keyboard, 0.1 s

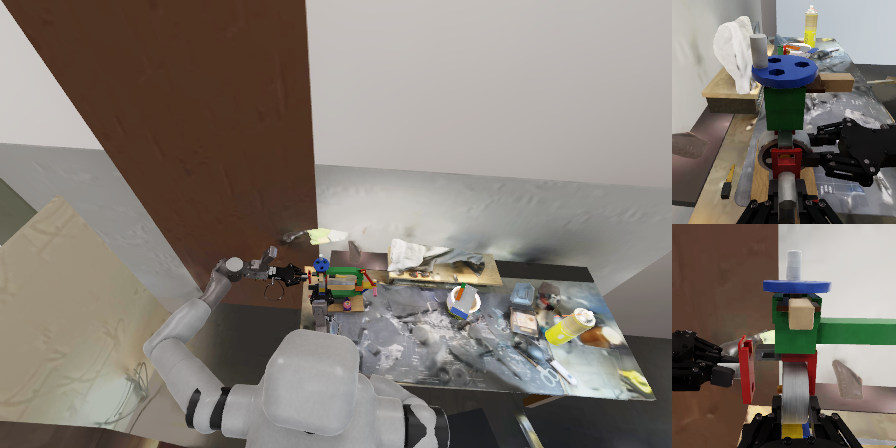R -32 1030 566, -2 1 100, 100 -1 2, 24. L -102 1009 597, 97 25 1, 1 -1 -100, 15. Camera 1193, 2 76 65, 100 -2 0

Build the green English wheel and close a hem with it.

R> x14 L> d2 x15
